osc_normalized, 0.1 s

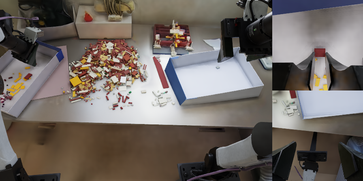R 275 -353 314, 46 1 -89, 1 -100 -1, 87. L 520 379 31, 34 -24 -91, -56 -83 1, 19. Camera -79 -9 730, 52 -9 -85, -8 -100 5

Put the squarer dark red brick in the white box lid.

[0.000, 0.000, 0.000, 0.000, 0.000, 0.000, -1.00, 0.006, 0.004, 0.001, -0.001, -0.012, 0.000, 0.12]
